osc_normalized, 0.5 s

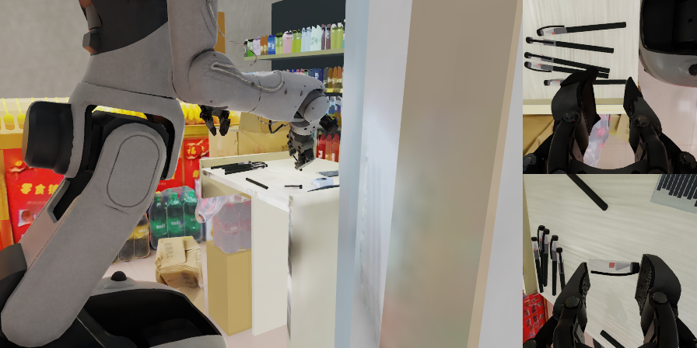R 407 -29 50, 34 58 -74, 14 -81 -57, 48. L 259 189 121, 0 -53 -85, -100 1 0, 23. Camera -322 -981 265, 52 83 -21, 85 -53 0

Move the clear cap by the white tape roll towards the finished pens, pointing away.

[-0.018, 0.107, -0.020, -0.393, -0.122, 0.538, 0.38, 0.000, 0.000, 0.000, 0.000, 0.000, 0.000, 0.60]
